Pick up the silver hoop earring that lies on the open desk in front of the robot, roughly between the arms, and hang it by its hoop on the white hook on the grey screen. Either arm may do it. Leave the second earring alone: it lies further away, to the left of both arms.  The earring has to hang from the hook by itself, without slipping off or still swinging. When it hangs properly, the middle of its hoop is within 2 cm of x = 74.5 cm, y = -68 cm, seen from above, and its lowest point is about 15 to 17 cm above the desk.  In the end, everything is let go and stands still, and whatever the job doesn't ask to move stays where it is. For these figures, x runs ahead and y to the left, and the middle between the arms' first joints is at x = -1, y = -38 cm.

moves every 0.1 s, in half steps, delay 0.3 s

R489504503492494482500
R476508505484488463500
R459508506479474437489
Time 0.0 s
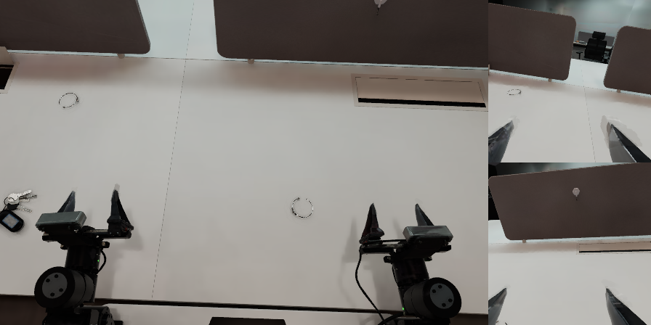C564 R580677313493501600599508507086 L431669317498497600599485501086

R451512509475466419489
R446516510476456410487
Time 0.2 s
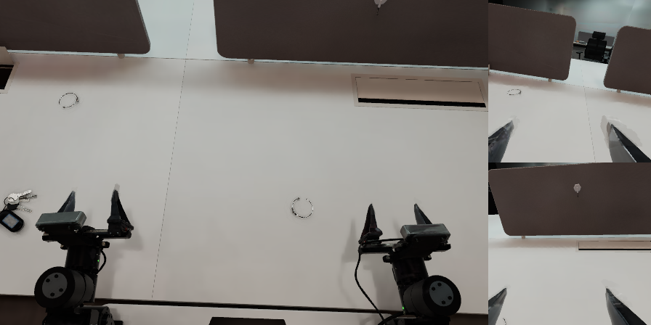C564 R579678314491505599600502509086 L431669317498497600599485501086

R447518508478452406492
R448518509482448411489
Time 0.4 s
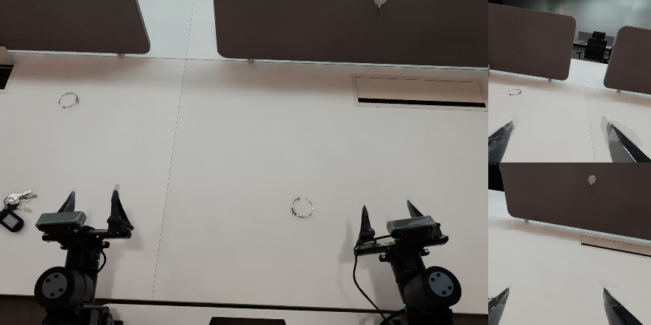C564 R575679315485516598597483517079 L431669317498497600599485501086

R449520508484444412493
R452520507486440416490
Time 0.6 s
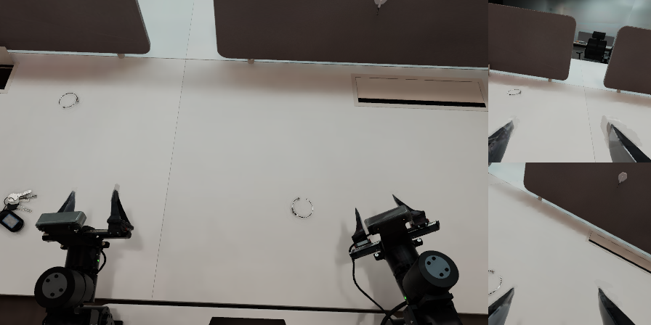C564 R570681316478530593585460533071 L431669317498497600599485501086

R453520505489436420493
R455522506491432423490
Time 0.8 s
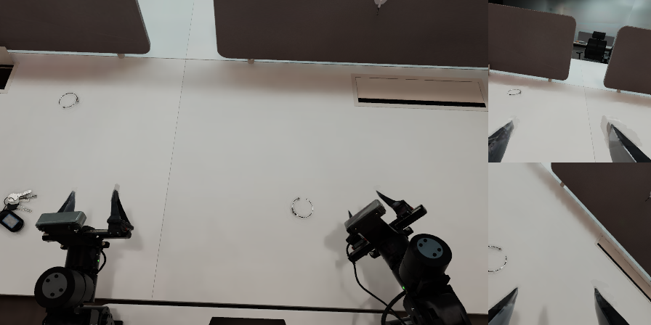C564 R565683317473543586564442549064 L431669317498497600599485501086

R454524503489428427493
R454524503491424432490
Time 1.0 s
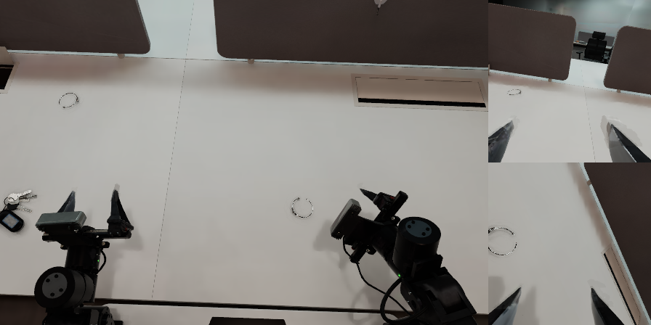C564 R561685317469555578537431563058 L431669317498497600599485501086

R455524502491420435493
R456526500491416439489
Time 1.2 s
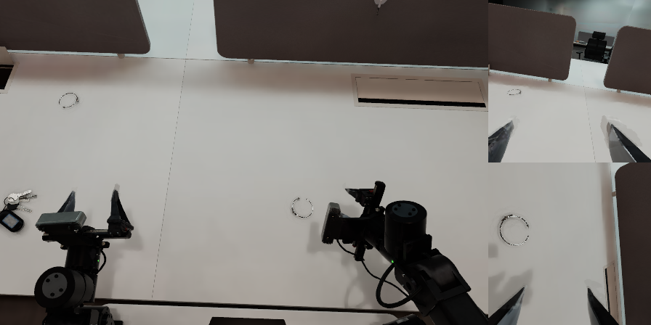C564 R558687318468563571513429569053 L431669317498497600599485501086

R454526499489414443492
R457530498487412446490
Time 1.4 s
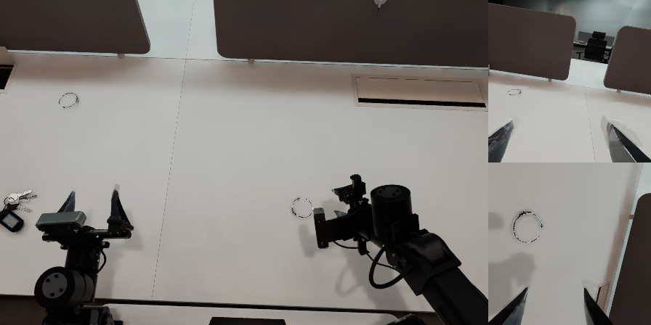C564 R553690320468575558474434570046 L431669317498497600599485501086

R459532495487410451493
R462534494484406456492
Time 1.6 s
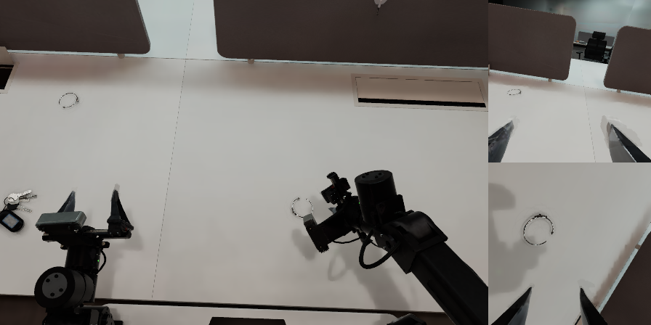C564 R549692321470583547445444562039 L431669317498497600599485501086

R462532494482404459495
R467532493482410467500
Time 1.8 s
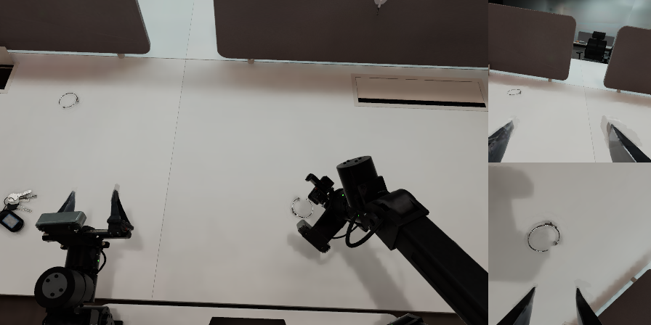C564 R545695322473589536422458546032 L431669317498497600599485501086

R472530488481416473500
R479526488481430480500
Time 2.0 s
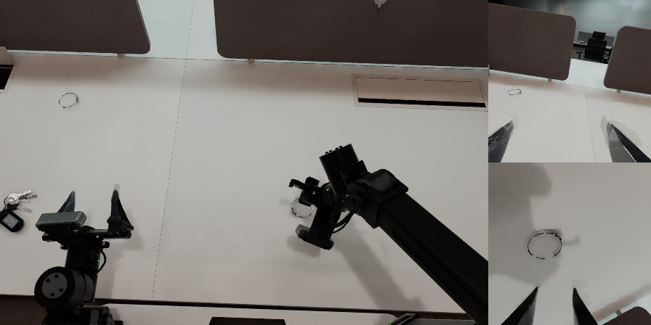C564 R541698323477594524407471523028 L431669317498497600599485501086

R482522487483438486500
R489516487485452489500
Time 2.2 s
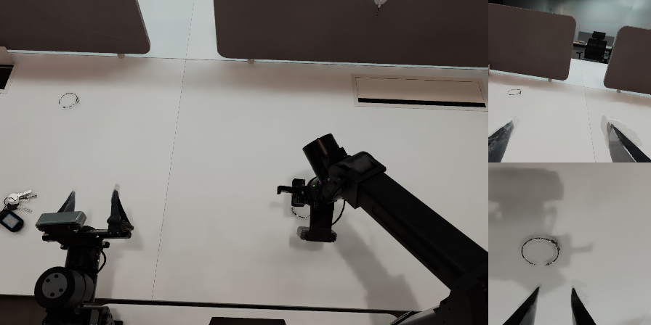C564 R537702323482597513402482497026 L431669317498497600599485501086

R491512488486462492500
R495506488490474494500
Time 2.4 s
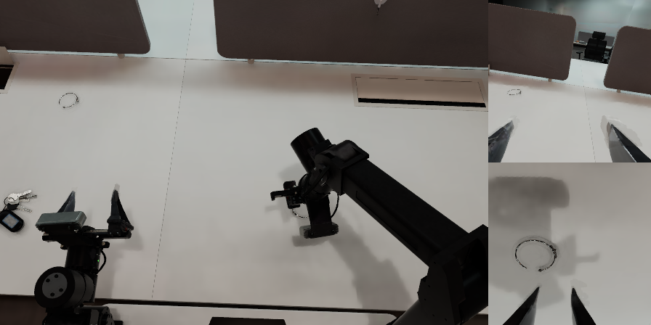C564 R535704324486599505403487478026 L431669317498497600599485501086

R496504486490480497500
R500500488492488498500
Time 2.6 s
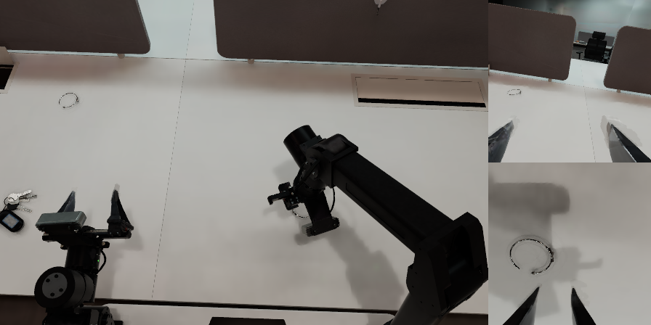C564 R534706324488599501406489467026 L431669317498497600599485501086

R500498488494494499500
R503496488
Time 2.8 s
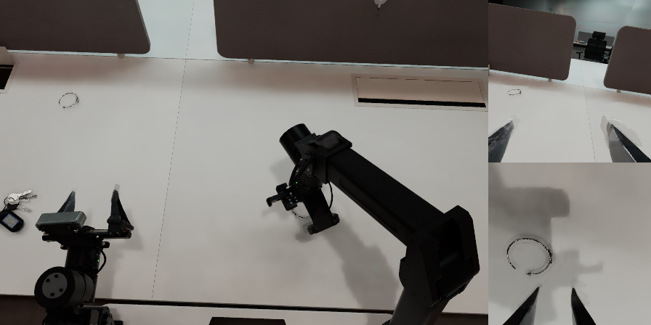C564 R533707324490599498409490459026 L431669317498497600599485501086

R503496488
R500496488
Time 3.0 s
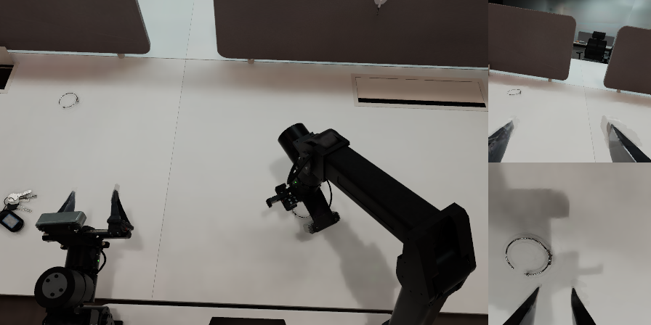C564 R533707324490599496411490456026 L431669317498497600599485501086

R502496489
R502496489
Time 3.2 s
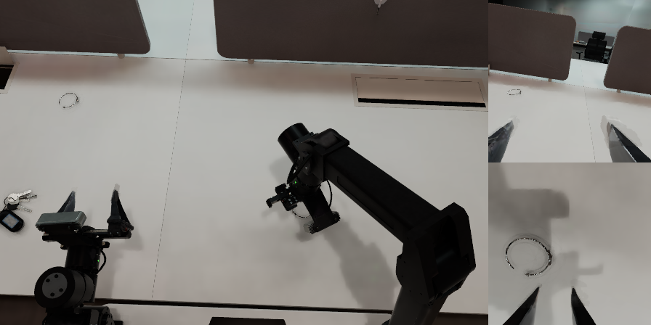C564 R533707324490599496411490455026 L431669317498497600599485501086

R502496489
R502496489
R502496489
R501498491
R499498495
hold
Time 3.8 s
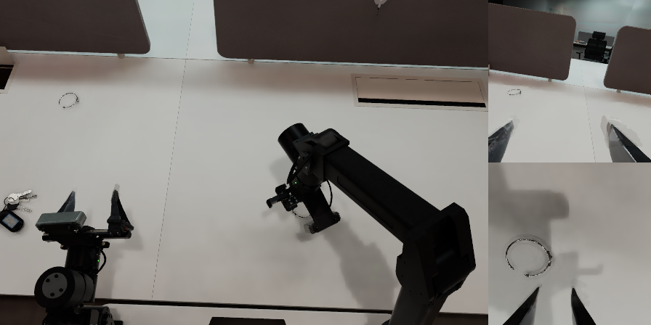C564 R533707324491599495411489455026 L431669317498497600599485501086

hold
hold
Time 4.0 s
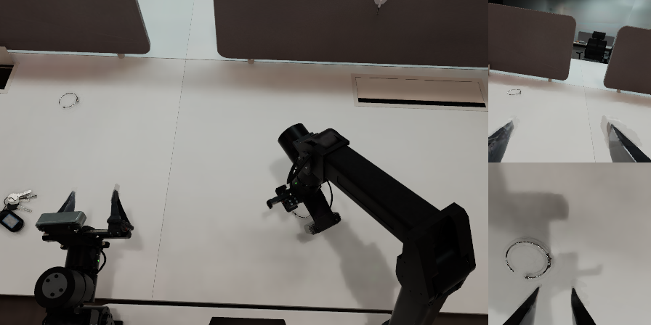C564 R533707323491599494411489455026 L431669317498497600599485501086

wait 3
R510514503502504501500
R518530506503506499500
R515526506
R508526507
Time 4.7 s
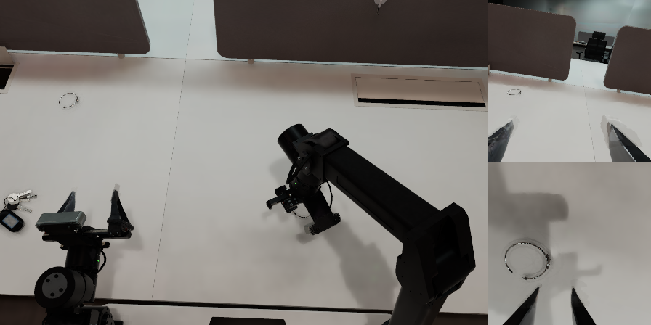C564 R533708322491599494411489455026 L431669317498497600599485501086

R504528505
R504530505
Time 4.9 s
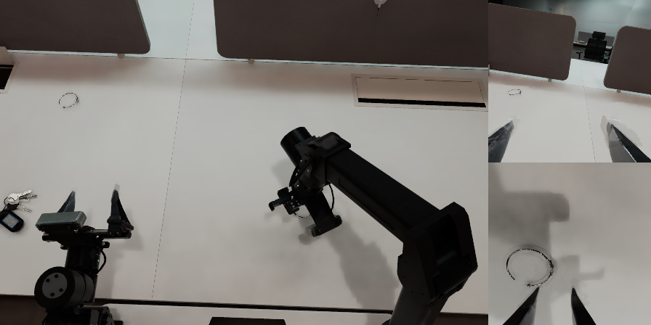C564 R535710322491599494411489456026 L431669317498497600599485501086

R504526505
R504524505
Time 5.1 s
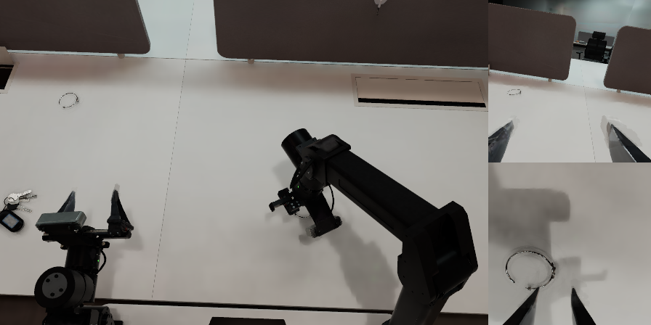C564 R535712322490599495411489457026 L431669317498497600599485501086

R503522502503500499500
R503522502
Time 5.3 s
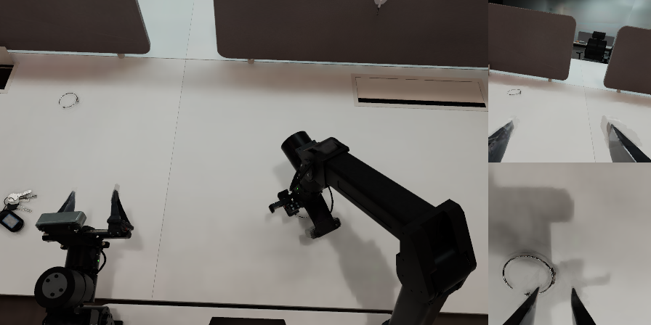C564 R535714323490599495411489457026 L431669317498497600599485501086

R502518504
R502514504
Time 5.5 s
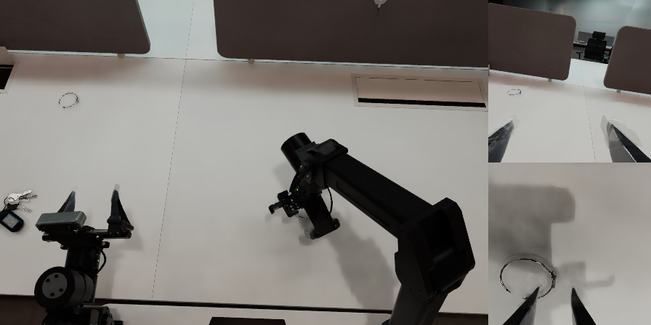C564 R535716323490599495411489457026 L431669317498497600599485501086

R503516502
R503514502
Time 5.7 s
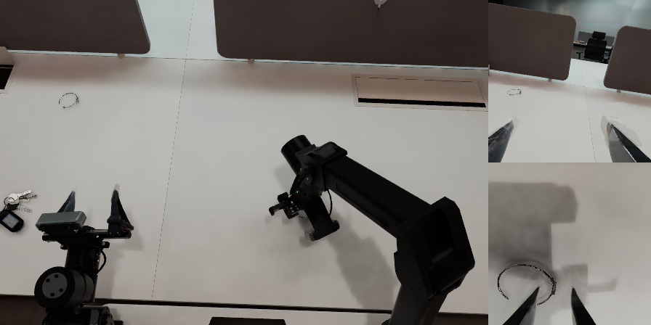C564 R535717322490599495411489457026 L431669317498497600599485501086

R503510502
R503506502
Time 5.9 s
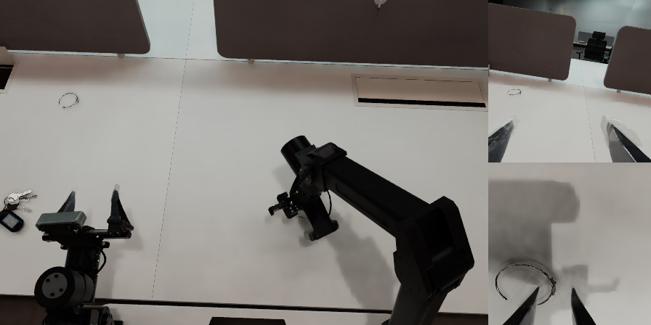C564 R535718323489599496411489457026 L431669317498497600599485501086

R503506502
R503506502
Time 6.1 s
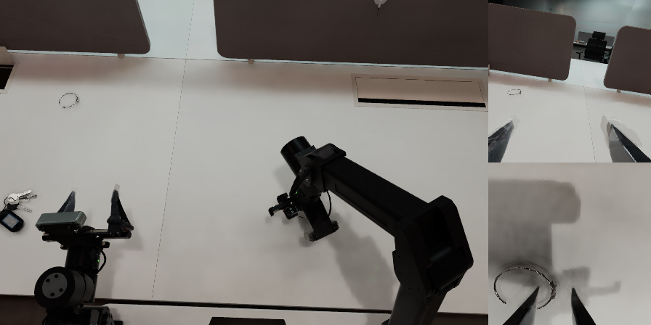C564 R535718323490599496411489457026 L431669317498497600599485501086

R503506502
R503506502
R503506499
R503504499
hold
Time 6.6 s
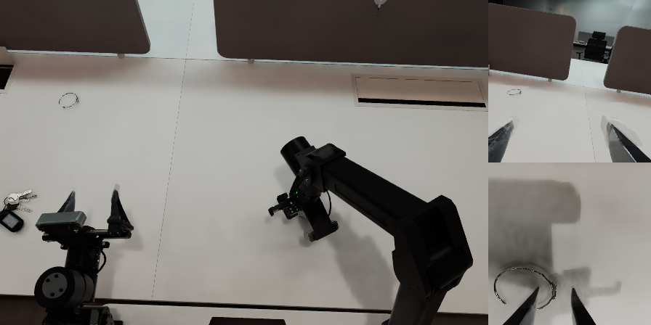C564 R535719323490599496411489457026 L431669317498497600599485501086

hold
R502500501500500500473
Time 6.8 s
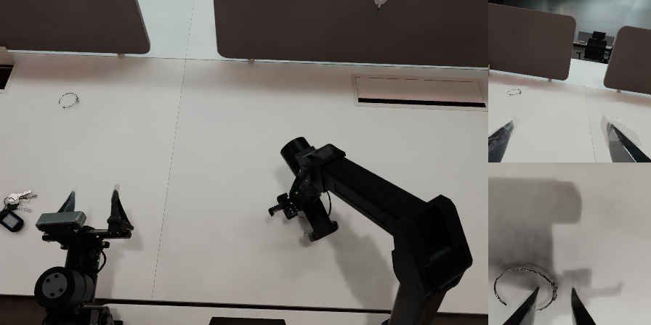C564 R535719323490599496411489457026 L431669317498497600599485501086

R502502501500500500473
R500500500500500500487
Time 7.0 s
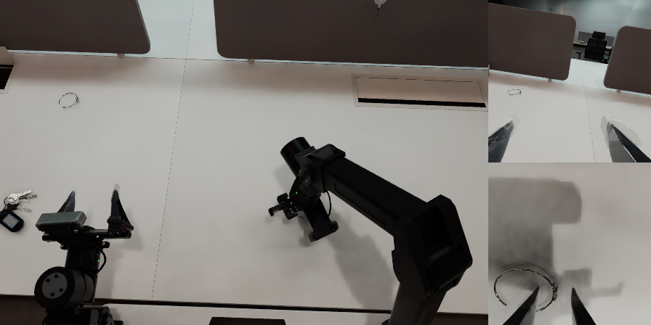C564 R535719323490599496411489457026 L431669317498497600599485501086

hold
hold
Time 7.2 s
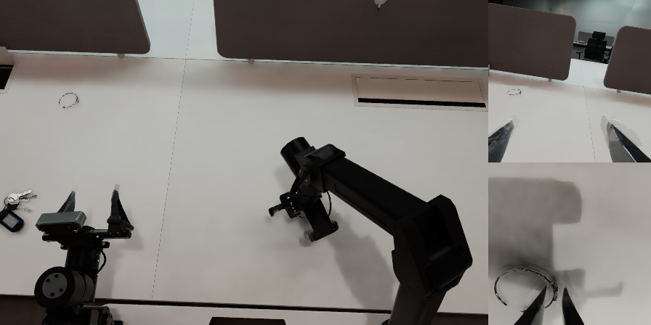C564 R535719323490599496411490457008 L431669317498497600599485501086

hold
hold
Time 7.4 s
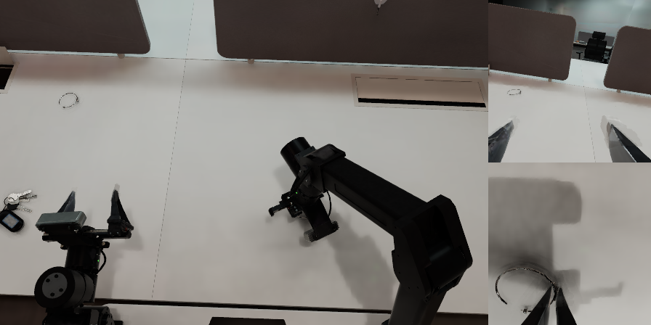C564 R535719323490599496411490457004 L431669317498497600599485501086

hold
R500486500
R500472500
R503438506
R506414513
R508438509
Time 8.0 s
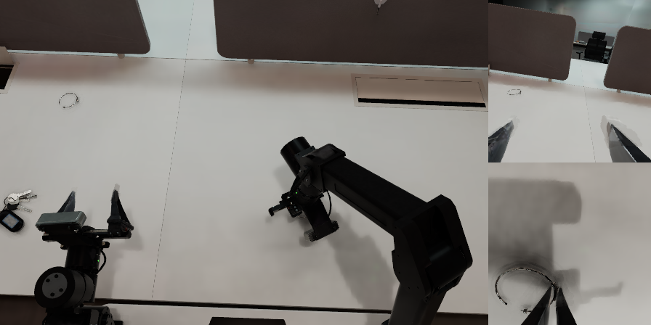C564 R535718323491599496411490457004 L431669317498497600599485501086

R507476500
R503496495
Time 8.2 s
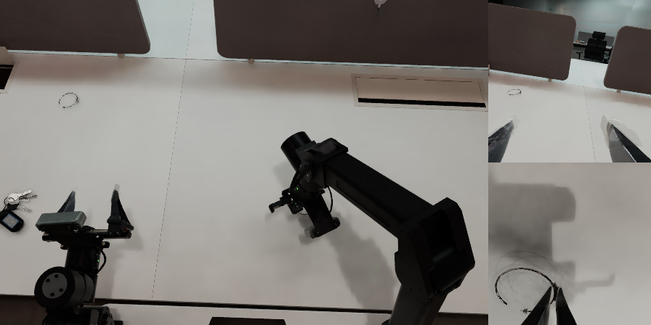C564 R535712324490599496411490457004 L431669317498497600599485501086

R501496498
hold
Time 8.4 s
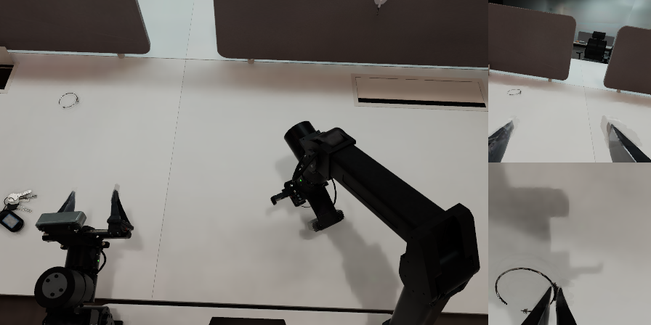C564 R536707325490599497410490457004 L431669317498497600599485501086

hold
hold
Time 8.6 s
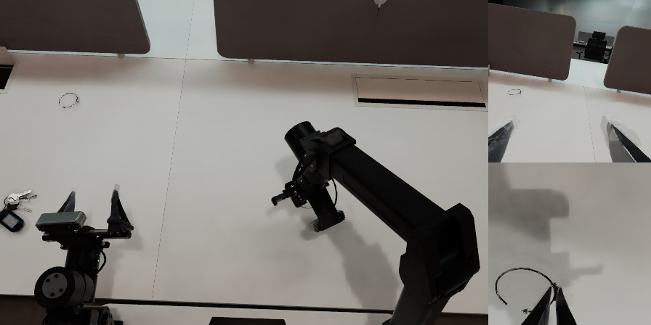C564 R536707325491599496410490457004 L431669317498497600599485501086

hold
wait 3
R506486510503520502496
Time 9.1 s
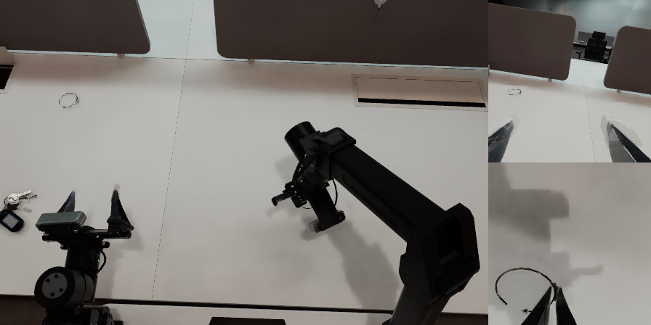C564 R536707325491599496411490457004 L431669317498497600599485501086

R511476520507538504496
R520464537512564511496
R528458548514582515496
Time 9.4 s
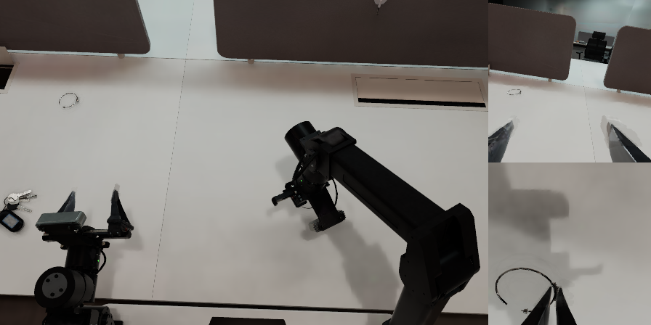C564 R536707325491599496410490458004 L431669317498497600599485501086

R532460556514592520496
R534464557513592521496
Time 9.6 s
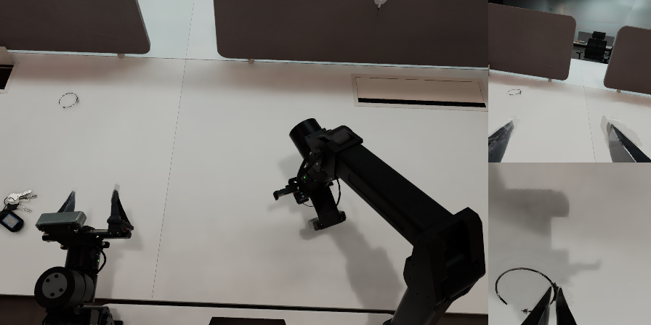C564 R537705326490599498407490465004 L431669317498497600599485501086

R535468559511592525496
R535468559512592528496
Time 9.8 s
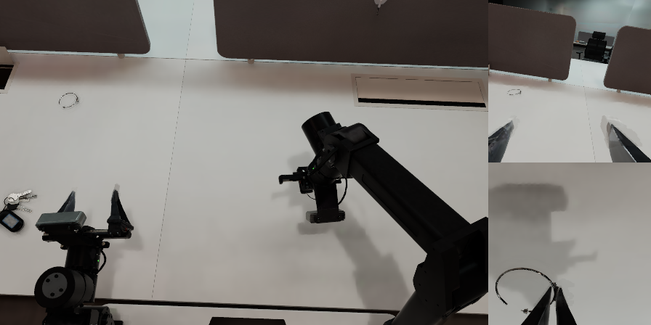C564 R541700331485599509401486495004 L431669317498497600599485501086

R536470562514592531496
R536470565515590534496
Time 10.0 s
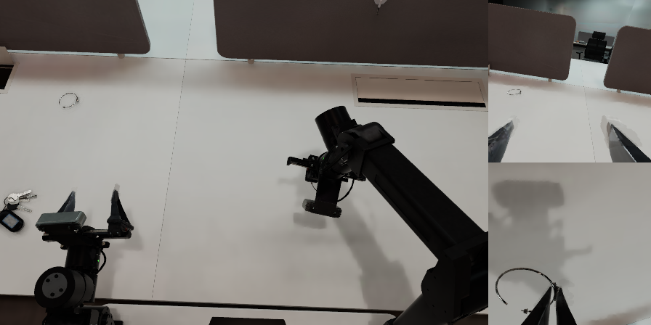C564 R545696336483597517405479522004 L431669317498497600599485501086

R538470570515588539496
R538472570515588541496
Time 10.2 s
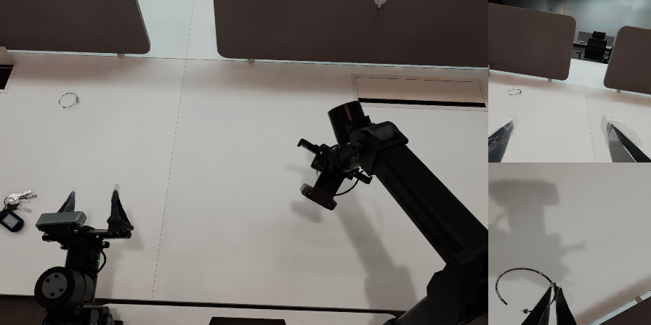C564 R549694341481595526417471547004 L431669317498497600599485501086

R537472572515586546496
R539470573516584548496
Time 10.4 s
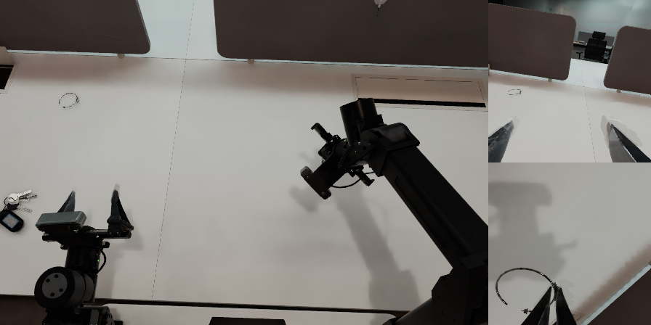C564 R552691347480591535436461566004 L431669317498497600599485501086

R539470576517582554496
R538474578518580557496
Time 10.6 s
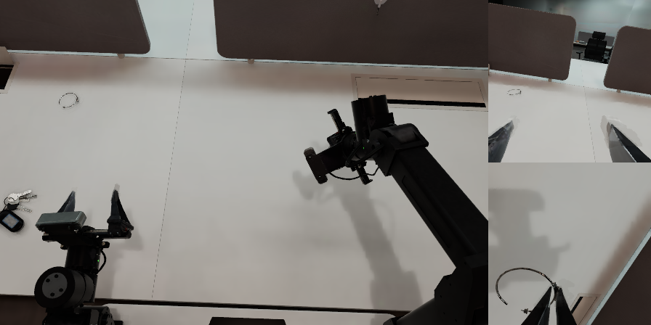C564 R556689353481587544461452578004 L431669317498497600599485501086

R537476579521578560496
R539476580521576563496
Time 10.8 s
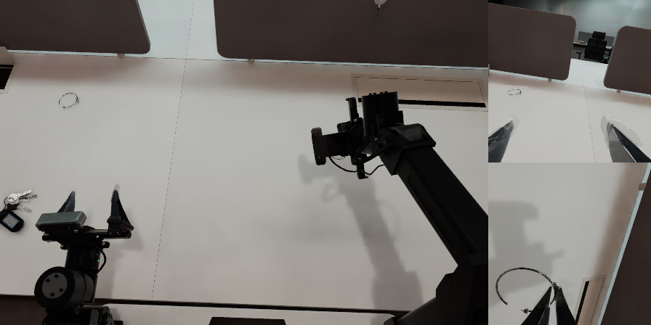C564 R559687357481584551482446582004 L431669317498497600599485501086

R541474581524572567496
R540474583524568570496
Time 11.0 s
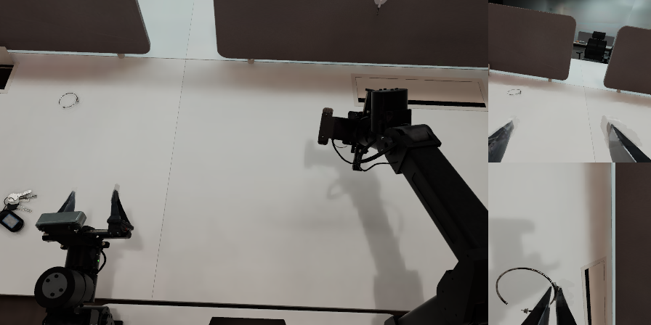C564 R563685364482578560512441580004 L431669317498497600599485501086

R539474585527564573496
R541474586528560576496
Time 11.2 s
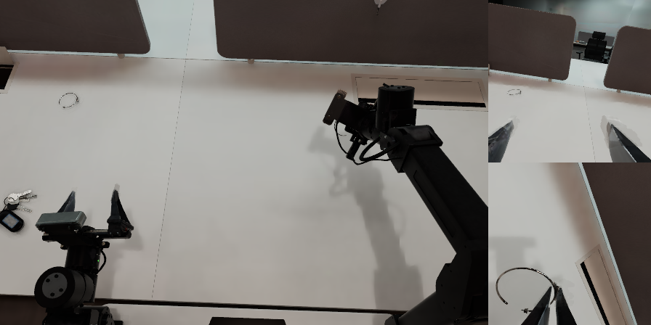C564 R568683372484570570548443567004 L431669317498497600599485501086

R539468589531556578496
R539466589534554582496
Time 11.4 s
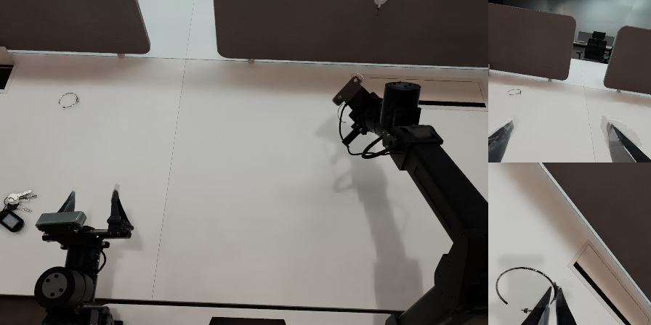C564 R571682377486564576566449555004 L431669317498497600599485501086

R536466590535548583496
R539464589538542587496
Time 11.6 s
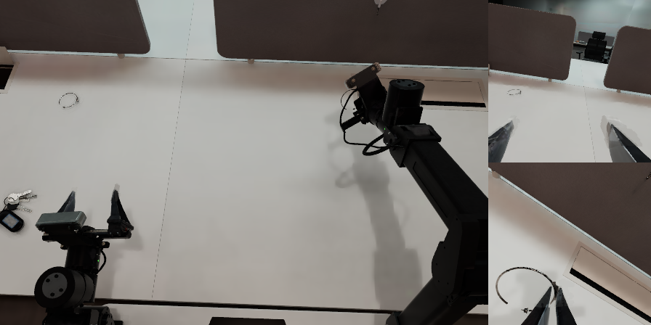C564 R575681386489554584588467533004 L431669317498497600599485501086

R536464590540536588496
R534466589541532589496
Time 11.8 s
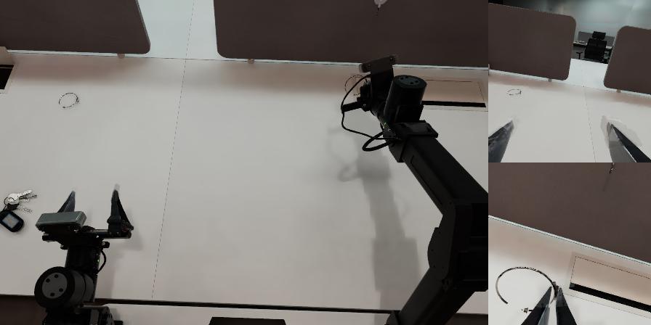C564 R579680394492544589598488515004 L431669317498497600599485501086

R526468582539526585496
R524470574536520578496
